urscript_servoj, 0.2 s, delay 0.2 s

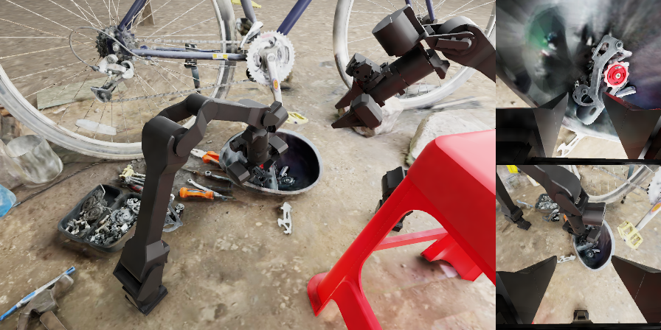R joints 1 48 76 -75 1 1, 118 -169 309, 41 54 -74, 79 -61 0, 86. L joints -3 117 88 -50 -6 -77, 244 -29 60, 20 -12 -97, 33 -93 18, 54. Camera -340 211 632, 72 -25 -65, -33 -94 0
servoj([0.0191, 0.8400, 1.3195, -1.3089, 0.0109, 0.0115]) # right
rq_move(1) # right
servoj([-0.0582, 2.0347, 1.5346, -0.8681, -0.1053, -1.3506]) # left
rq_move(94) # left

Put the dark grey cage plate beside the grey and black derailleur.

rq_move(0) # right
servoj([-0.0573, 2.0496, 1.5272, -0.8455, -0.1052, -1.3479]) # left
